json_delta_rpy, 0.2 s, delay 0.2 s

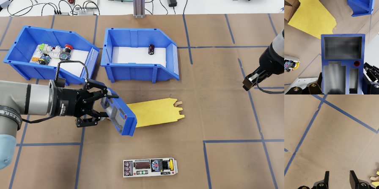R 449 -358 227, -1 0 -100, -50 86 1, 36. L 375 86 244, 13 -84 -52, 67 -31 67, 61. Camera 152 2 771, 44 -1 -90, -2 -100 0

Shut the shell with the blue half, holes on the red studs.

{"left": {"position": {"x": 10.3, "y": -17.0, "z": 16.6}, "rotation": {"roll": -8.5, "pitch": -1.2, "yaw": 1.4}, "grip": 0.48}}
